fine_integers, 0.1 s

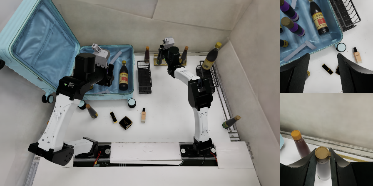R 645 -121 186, 96 28 -7, 28 -96 0, 24. L 299 188 346, 76 -31 -57, -37 -93 0, 54. Camera -151 26 953, 50 0 -87, -1 -100 -1
64457,-12142,18575,-21415,-3005,-20018,2365,29889,18761,34581,25869,-4986,13545,5420

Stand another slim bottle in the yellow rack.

66207,-11693,18269,-21561,-3070,-19915,0,28468,20950,33171,26510,-3705,14015,5428
